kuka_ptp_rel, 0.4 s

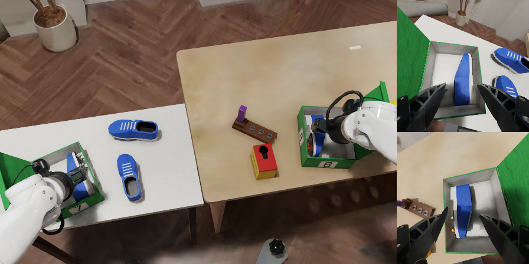R joints 1 -23 -28 -82 133 29 -26, 521 -385 87, 44 6 -90, -30 -93 -21, 66. L joints 35 -10 -12 -104 -124 20 37, 461 367 91, 53 -1 -85, 31 -93 21, 65. Camera 41 62 1051, 48 -6 -88, -13 -99 0

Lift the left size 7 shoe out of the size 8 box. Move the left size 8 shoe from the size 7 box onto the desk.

R: PTP_REL {A1 -2.71, A2 -3.42, A3 -0.40, A4 4.26, A5 -0.13, A6 -1.48, A7 2.60}
R: GRIP(67.4)
L: PTP_REL {A1 1.95, A2 -2.77, A3 1.37, A4 2.48, A5 3.39, A6 -4.38, A7 -1.55}
L: GRIP(66.5)
